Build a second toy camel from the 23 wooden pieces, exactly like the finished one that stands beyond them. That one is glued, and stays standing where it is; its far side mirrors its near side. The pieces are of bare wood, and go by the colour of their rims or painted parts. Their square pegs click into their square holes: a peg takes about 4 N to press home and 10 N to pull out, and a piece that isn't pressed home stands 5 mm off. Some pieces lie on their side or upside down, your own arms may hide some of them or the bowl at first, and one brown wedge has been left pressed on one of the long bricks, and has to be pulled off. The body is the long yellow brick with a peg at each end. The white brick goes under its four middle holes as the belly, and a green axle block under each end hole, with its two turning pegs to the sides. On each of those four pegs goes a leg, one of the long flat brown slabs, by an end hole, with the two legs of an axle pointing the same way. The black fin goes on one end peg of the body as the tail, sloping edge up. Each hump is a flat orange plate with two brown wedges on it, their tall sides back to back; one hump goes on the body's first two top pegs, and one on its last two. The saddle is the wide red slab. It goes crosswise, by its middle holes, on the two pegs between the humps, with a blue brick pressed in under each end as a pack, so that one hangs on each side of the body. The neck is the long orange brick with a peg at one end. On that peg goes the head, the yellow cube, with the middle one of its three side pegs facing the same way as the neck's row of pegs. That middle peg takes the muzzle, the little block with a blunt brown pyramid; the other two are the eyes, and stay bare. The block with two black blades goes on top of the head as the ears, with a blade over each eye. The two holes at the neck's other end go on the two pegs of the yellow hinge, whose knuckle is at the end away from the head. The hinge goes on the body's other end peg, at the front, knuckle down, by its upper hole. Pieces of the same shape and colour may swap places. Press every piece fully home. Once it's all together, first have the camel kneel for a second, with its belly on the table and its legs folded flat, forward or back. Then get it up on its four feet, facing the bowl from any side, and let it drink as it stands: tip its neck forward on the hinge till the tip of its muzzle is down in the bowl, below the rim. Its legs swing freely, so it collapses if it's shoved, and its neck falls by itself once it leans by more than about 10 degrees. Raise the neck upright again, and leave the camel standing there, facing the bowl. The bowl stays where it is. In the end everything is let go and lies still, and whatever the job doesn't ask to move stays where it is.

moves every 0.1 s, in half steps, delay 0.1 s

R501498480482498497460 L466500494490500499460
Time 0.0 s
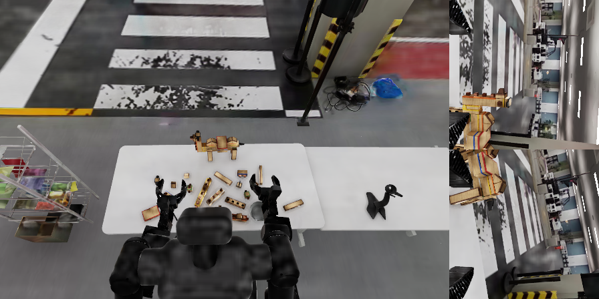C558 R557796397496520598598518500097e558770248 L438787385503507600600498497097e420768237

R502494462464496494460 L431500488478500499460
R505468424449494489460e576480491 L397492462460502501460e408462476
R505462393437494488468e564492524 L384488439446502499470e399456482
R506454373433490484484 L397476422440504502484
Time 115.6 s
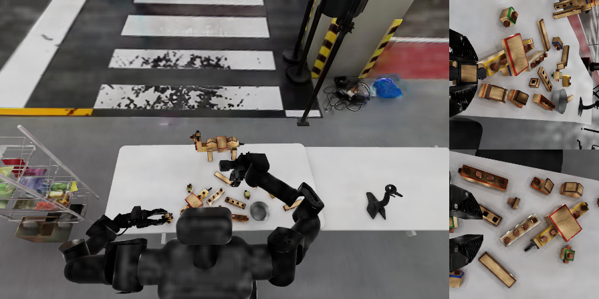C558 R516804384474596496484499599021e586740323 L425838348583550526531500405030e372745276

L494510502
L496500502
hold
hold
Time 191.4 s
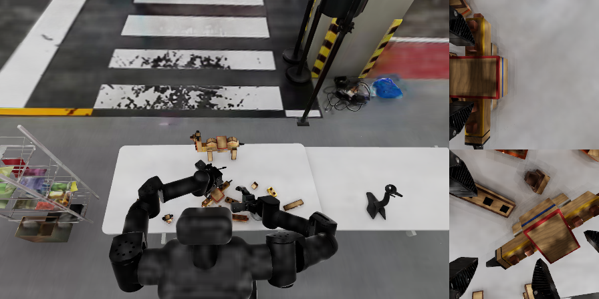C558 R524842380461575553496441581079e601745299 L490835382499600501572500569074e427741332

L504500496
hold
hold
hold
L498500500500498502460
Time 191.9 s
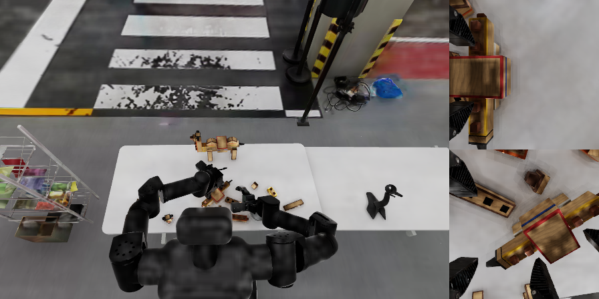C558 R524842380461575553496441581079e601745299 L490835381500600502572499569074e427741332

L498500500500498502460
L500500500500500502460
L498500500500500500476
L500504500500500500487
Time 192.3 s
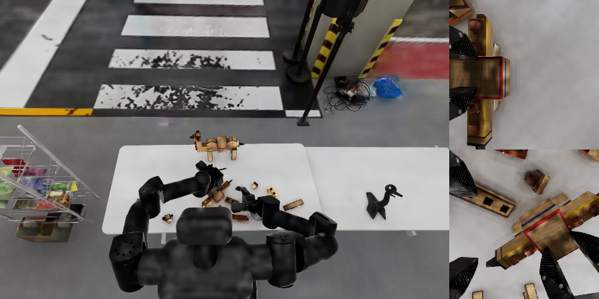C558 R524842380461575553496441581079e601745299 L490835381499600502572500570033e428741332

L500508500500500500494
L502510500
L500510500
L500510498
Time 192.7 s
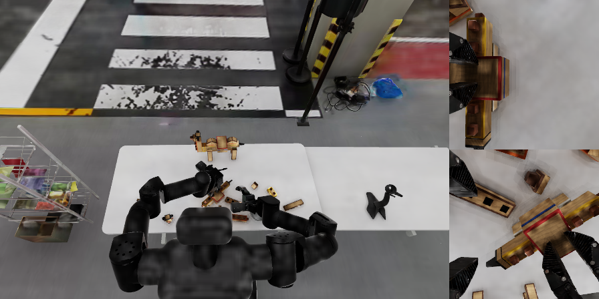C558 R524842380461575553496441581079e601745299 L490836381499600501572500570024e428742331

L498512494
L497514490
L497518486498500500500e502500500
L499520484e504500500
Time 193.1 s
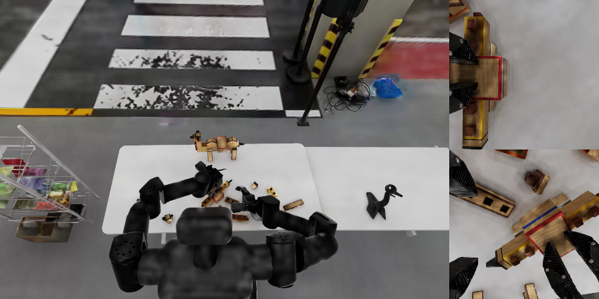C558 R524842380461575553496441581079e601745299 L489837382499600502571499570024e428742331

L497520484
L497522480496500502500
L493524480494500502500
L493524480
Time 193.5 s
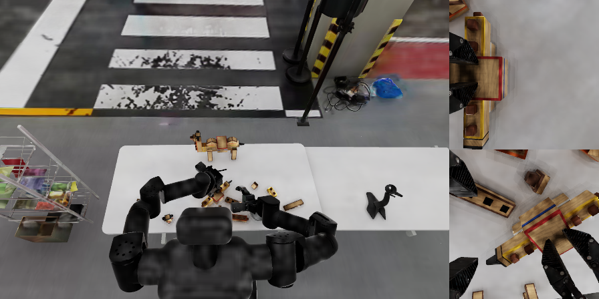C558 R524842380461575553496441581079e601745299 L490838382499600503571499570024e428742332

L493524480
L497514486
L501506492498500500500
L504494494
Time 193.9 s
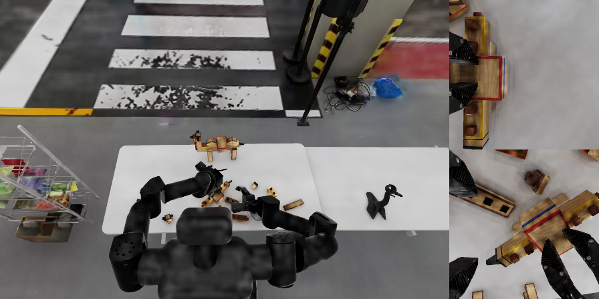C558 R524842380461575553496441581079e601745299 L490838382498600502571500570025e429741332

L506484496
L504486498
L502490506
L500496502
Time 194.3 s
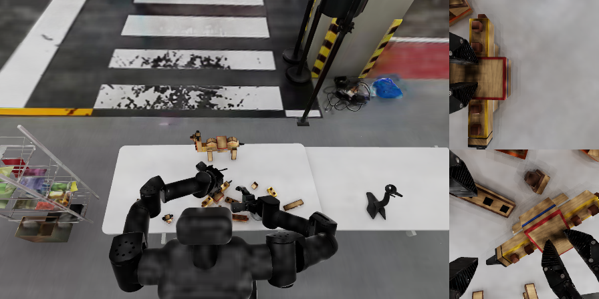C558 R524842380461575553496441581079e601745299 L490837381498600501572500570024e428741332

hold
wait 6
R502498500501486492476
R506496500503472484476
R516492505504458474481
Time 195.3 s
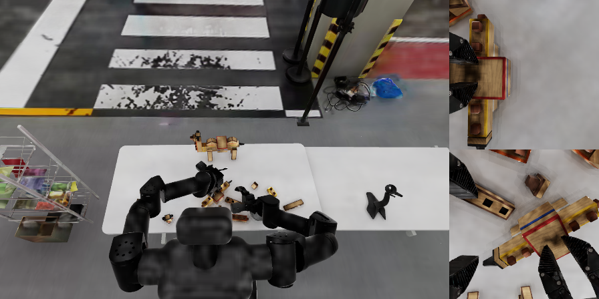C558 R523842379460576550488441580069e602744300 L490836381498600501571500570024e428741332

R524488506504450468492
R529484512506448468500
R531482514506448468500
R533482512504448466500
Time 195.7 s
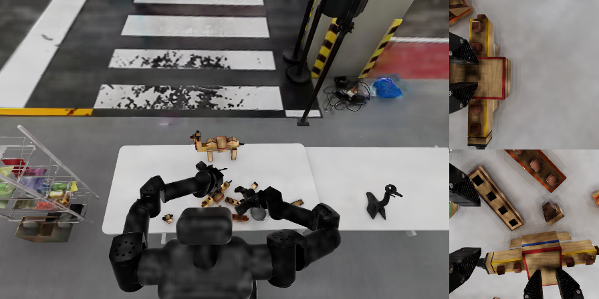C558 R527840380461584538448446566056e603737305 L490836381498600501571500570024e428741332

R531482514506448468500
R531482516506448468500
R531484512504448468500
R527482514506448468500
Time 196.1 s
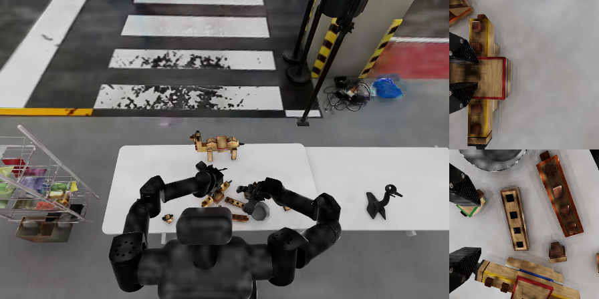C558 R533837381470591527416461537056e602731312 L490836381498600501571500570024e428741332

R529486514506448468500
R525488512504448468500
R525490512506448466500
R519500513506448468500e466496536
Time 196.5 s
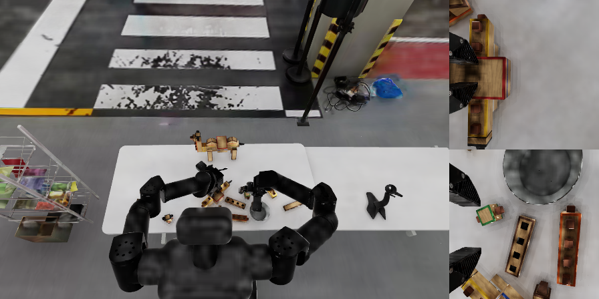C558 R539835382483596521401483500056e598727320 L490836381498600501571500570024e428741332

R515512509504448470500e462502536
R505522508501472484500
R496528506500492496500
R502522500
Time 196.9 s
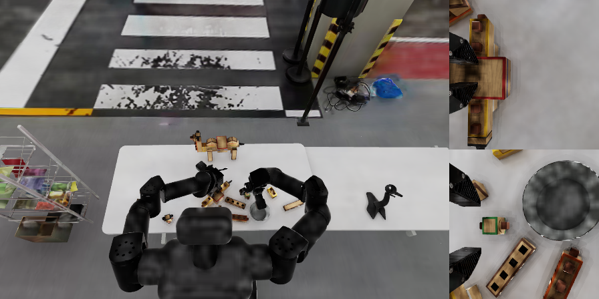C558 R540837385494598521404500472056e592727326 L490836381498600501571500570024e428741332

R502512494
R502504496
R502504496
R500504496
R500502496
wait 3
R500520500
R500534502
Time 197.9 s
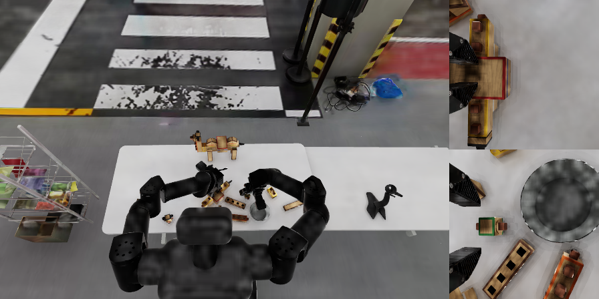C558 R541840385494598521404500472056e591728326 L490836381498600501571500570024e428741332

R500530500
R500524502
R498522504
R500520500
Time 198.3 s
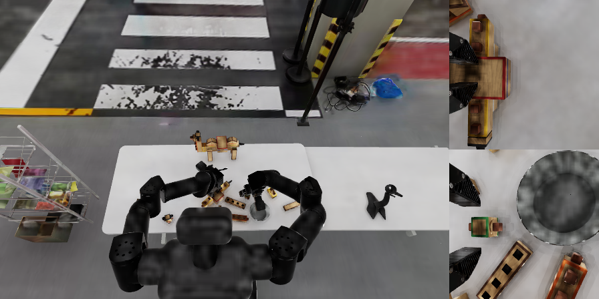C558 R541845385494598520404500472056e589731327 L490836381498600501571500570024e428741332

R500514500
R500512502
R498514502
R498514502
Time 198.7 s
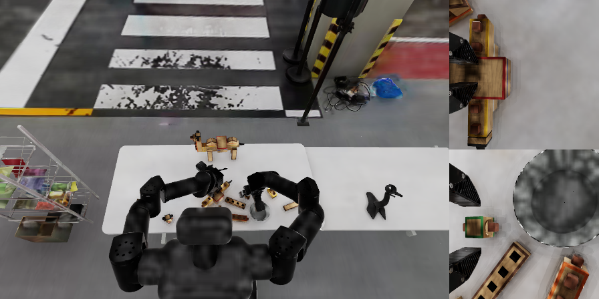C558 R541848385494598520404500472056e587732327 L490836381498600501571500570024e428741332

R500512502498502498500
R500510502
R498506502
R500502500
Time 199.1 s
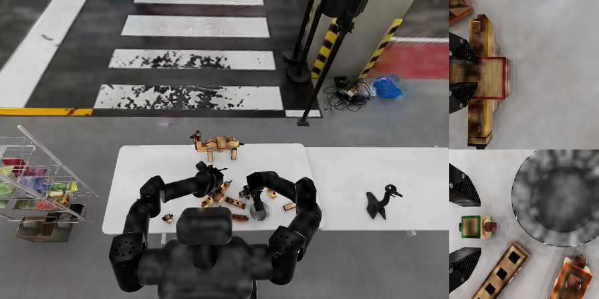C558 R540851385495598520404500473056e585733328 L490836381498600501571500570024e428741332

hold
hold
R500500500502500500461
R500500500502500500461
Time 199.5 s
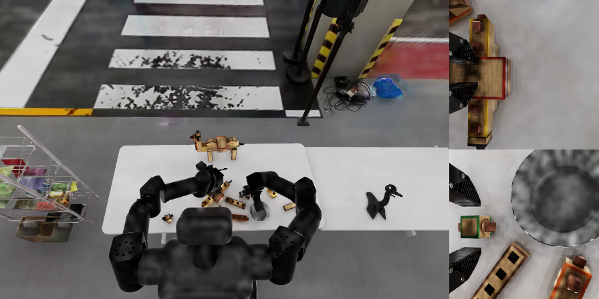C558 R540851385495598520404500473052e585733328 L490836381498600501571500570024e428741332

R500500498500498500470
R498500500500500500487
R500500500500500500487
R500500502500500500487
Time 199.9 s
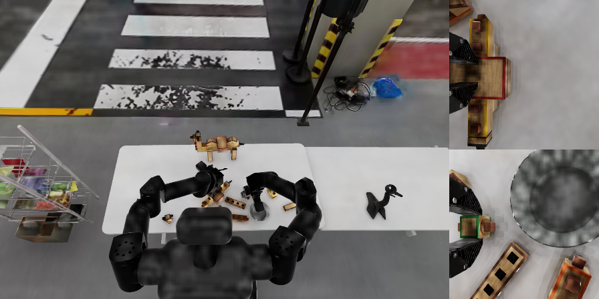C558 R541851385495598520404500473031e585733328 L490836381498600501571500570024e428741332

hold
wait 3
R500484500 L500486500502500500522
R500470500 L500470500502500500522
R494450502503514510490 L492458501515510483517
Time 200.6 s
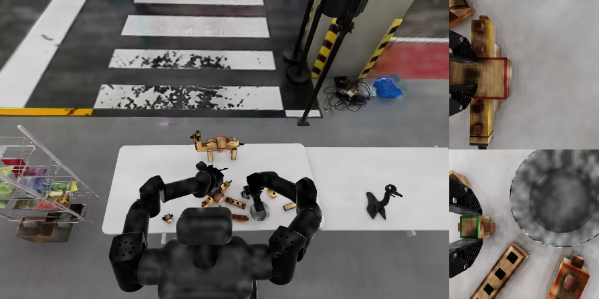C558 R541850385495598519404501473031e587733327 L490835381498600501571500570034e425740332

R488440505505530518490 L488454499530520468507
R480446499504546524490 L473462486537526460500
R465456490500556528490 L478470473539530455500
R459464485496560528490 L466480468539528455500
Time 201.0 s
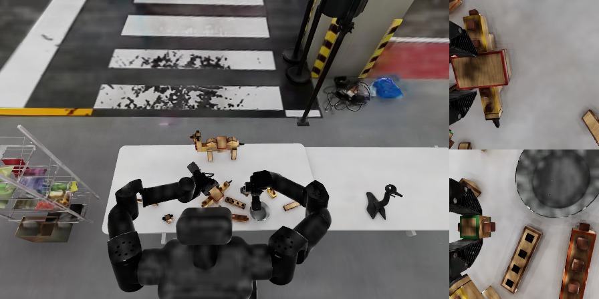C558 R538839386488596524401488499031e594731322 L488826382524594523577467555046e403739326

R457466485494560526490 L464484466539530455500
R455470485488560525490 L460490465537530458500
R453470485484560525490 L458490469537528458500
R453472485477558523490 L458494469539526457500e451500429
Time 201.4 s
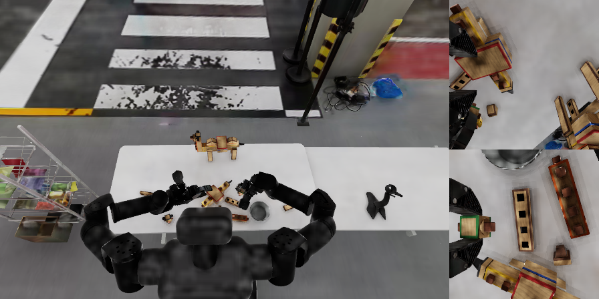C558 R530832383481595525414472544031e598734315 L482820378560569540567429522046e381736310

R451472485473556524490 L454500471539526459500e470510444
R449472489471554524490e481534491 L454504473537526460500
R449474489469554524490e477536491 L457502481537526460500
R449476487466552526490 L465506480537526460500
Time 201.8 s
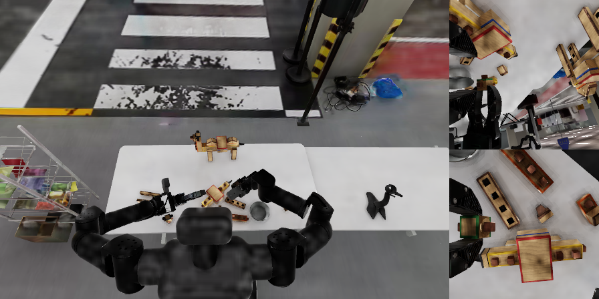C558 R521827381474596514446473580031e596739314 L476815373586531541540410484046e377739301

R451474489462548527490 L473508482537526460500
R455474493460546527490 L489508491536522464500
R458476495458544527490 L506510500534520468500
R460478495456542527490 L522508505519510483500
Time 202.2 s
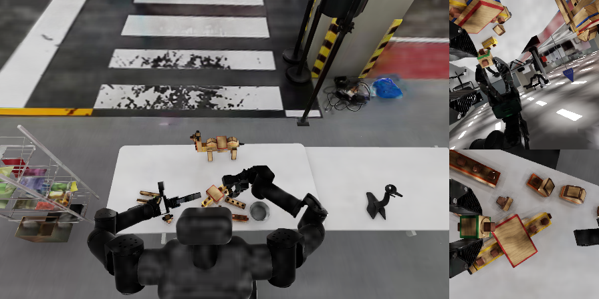C558 R511823378459591498481493598031e590745314 L473813370596492526505412454046e387749304

R462480496454540529490 L527512512
R462480496452538531490 L512504505
R464482496452536531490 L504500502
R466482496452534535490
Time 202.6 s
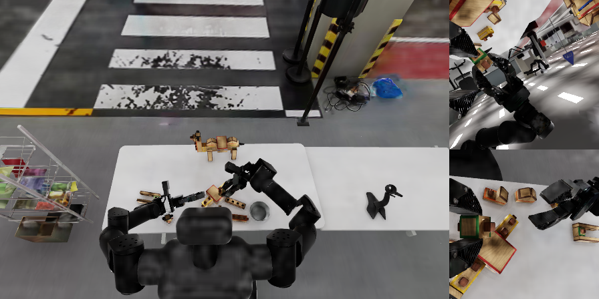C558 R502819375438577483506526596031e584750316 L478814371596486524500414449046e396754307

R468484496452532537490
R472488496450530537490
R470488496450526539490
R474488498451526543490
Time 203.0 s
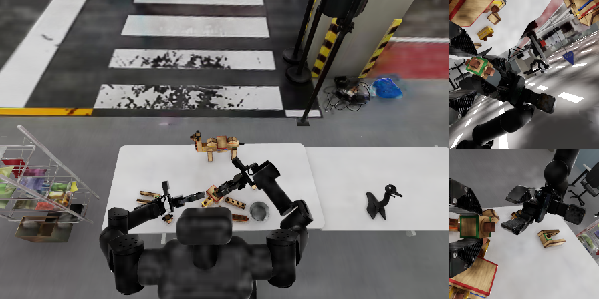C558 R495815374416549476513561578031e576754316 L478814371596486524500414449046e396754307

R478490499453524545490
R488496501460520537490
R492498503468516530490
R498496504483510517490
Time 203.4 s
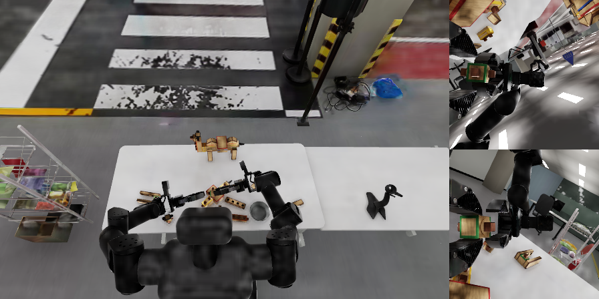C558 R491813372404516479502584554031e567757317 L478814371596486524500414449046e396754307

R500498506496504506490
R500494506
R500496504
R500496502
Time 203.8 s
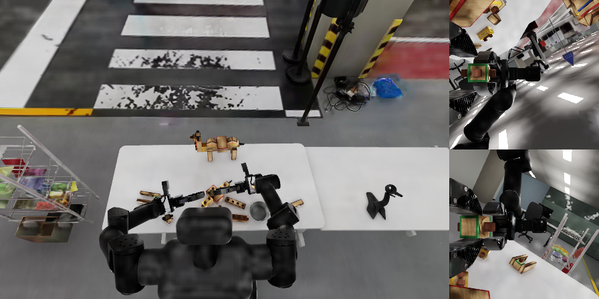C558 R491813373402510481499587550031e564758318 L478814371596487524500414449046e396754307

R500496502
R500496502
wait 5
L518498503
L532496506
L534492504
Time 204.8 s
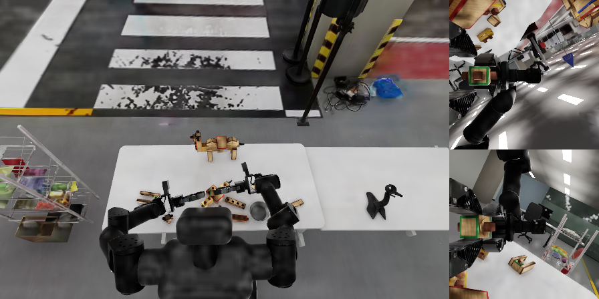C558 R491813373402510481499586550031e564758318 L479814372596487524501414450046e396754307

L528494502500502500500
L524496502
L524494500
L518496499
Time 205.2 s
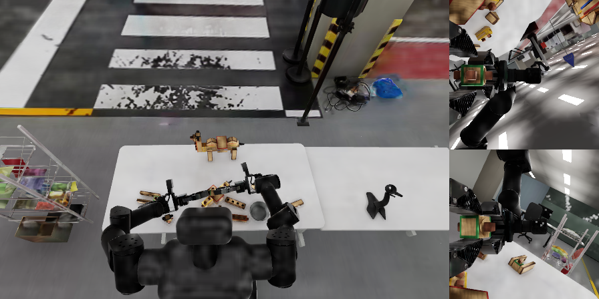C558 R491813373402510481499586550031e564758318 L484813373596488524501414450046e398754308

L516498499
L518498499
L518496499
L516496499
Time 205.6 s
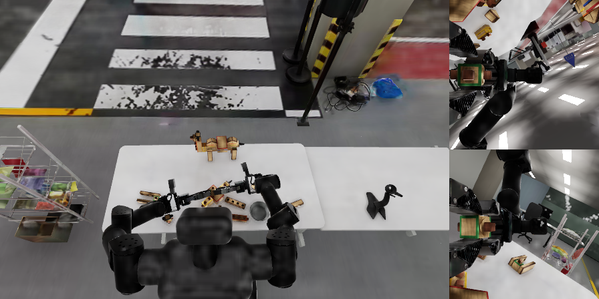C558 R491813373402510481499586550031e564758318 L486813374596488524501414450046e399754309

L516496501
L512496499
L506498500
hold
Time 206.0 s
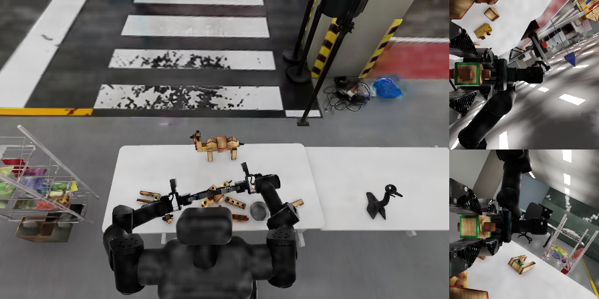C558 R491813373402510481499586550031e564758318 L488813374596488523501414450046e400755309

hold
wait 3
L502498498500500500470
L502498498500500500470
L500500500500500500478
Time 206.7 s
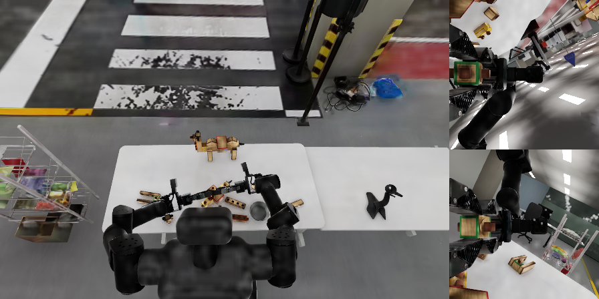C558 R491813373402510481499586550031e564758318 L489813374596487523501414450035e400755309

L500500500500500500486
L500500500500500500486
L500500500500500500486
R500500500500500498518
R500500500500500498518
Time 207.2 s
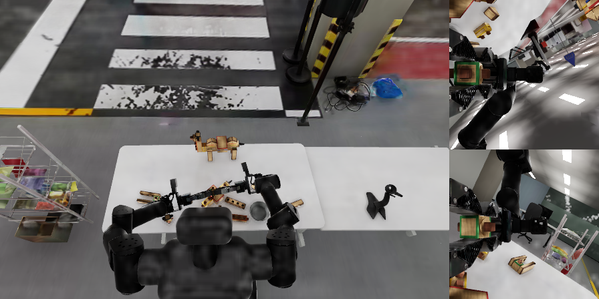C558 R491813373402510481499586550032e564758318 L489812374596487523501414450031e399754309

R500500500500500500515
R500502498498500500506
hold
hold
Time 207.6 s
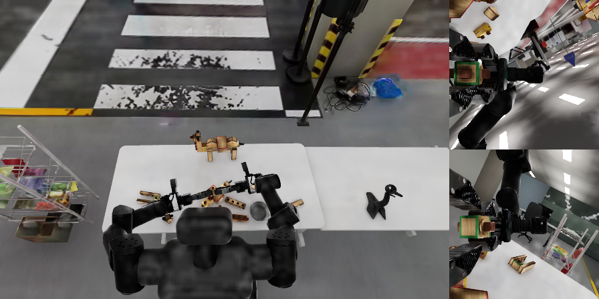C558 R491813373402510481499586550047e564757318 L489812374596487523501414450031e399754309

hold
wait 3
R514500503
R528498506
R551500511503500492500
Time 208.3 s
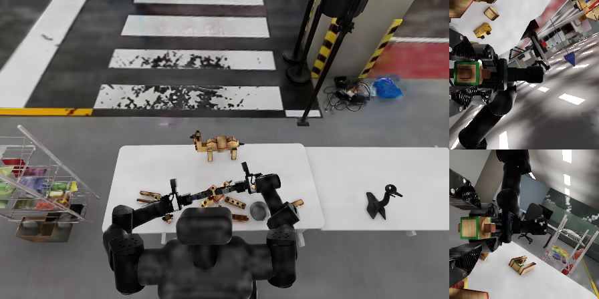C558 R492812373402510481499587550047e565757318 L489812374596487523501414450031e399754309

R563500512507498486500
R565510510518490465500 L479500509500494500490
R558522504525484448500 L457500517500488500490
R548524501528482444500 L430502529500482500490
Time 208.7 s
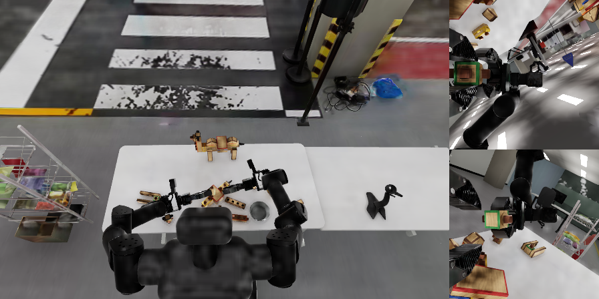C558 R504815375407529478513582557047e573754318 L486812375596487526502414450031e398754309

R542532497528480442500 L420500533500480500490
R536538494528480442500 L426500531500482500490
R532538494528480442500 L437500524500484500490
R527542490526480442500 L467500512500490500490
